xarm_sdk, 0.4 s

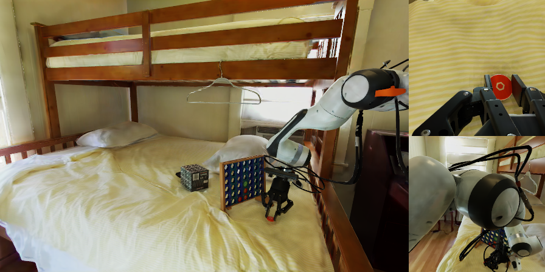R 523 -117 34, -14 73 -67, 98 18 -1, 30. Camera 181 592 522, 71 -67 -21, -68 -73 2
arm.set_servo_cartesian([523.3, -116.5, 34.3, -178.8, -48.1, 99.2])
arm.set_gripper_position(290)

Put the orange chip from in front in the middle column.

arm.set_servo_cartesian([542.6, -123.2, 99.6, -189.3, -35.5, 115.9])
arm.set_gripper_position(0)
